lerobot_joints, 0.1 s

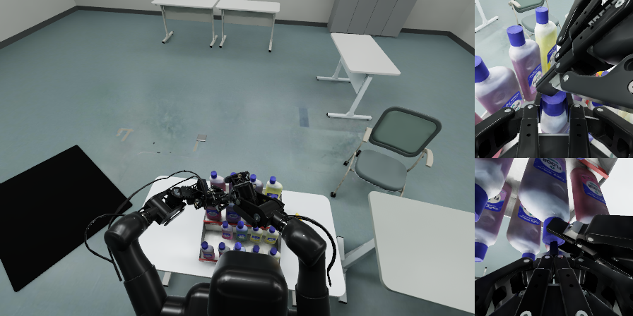R joints 131 2 -27 61 -6 38 -28, 474 62 362, 52 28 -81, -47 88 0, 0. L joints -112 39 41 -81 69 2 -35, 468 65 337, 38 -78 -50, -90 -43 0, 30. Camera -42 8 1223, 65 4 -76, 9 -100 3
{"right_j1.pos": 131.3, "right_j2.pos": 1.7, "right_j3.pos": -26.8, "right_j4.pos": 61.3, "right_j5.pos": -5.9, "right_j6.pos": 37.9, "right_j7.pos": -28.3, "right_grip.pos": 0, "left_j1.pos": -111.8, "left_j2.pos": 38.8, "left_j3.pos": 40.6, "left_j4.pos": -80.6, "left_j5.pos": 68.7, "left_j6.pos": 2.5, "left_j7.pos": -35.2, "left_grip.pos": 34}

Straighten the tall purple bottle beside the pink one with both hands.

{"right_j1.pos": 131.6, "right_j2.pos": 1.8, "right_j3.pos": -26.8, "right_j4.pos": 60.9, "right_j5.pos": -5.5, "right_j6.pos": 38.9, "right_j7.pos": -28.6, "right_grip.pos": 0, "left_j1.pos": -111.9, "left_j2.pos": 38.9, "left_j3.pos": 40.6, "left_j4.pos": -80.8, "left_j5.pos": 68.6, "left_j6.pos": 2.3, "left_j7.pos": -34.7, "left_grip.pos": 62}
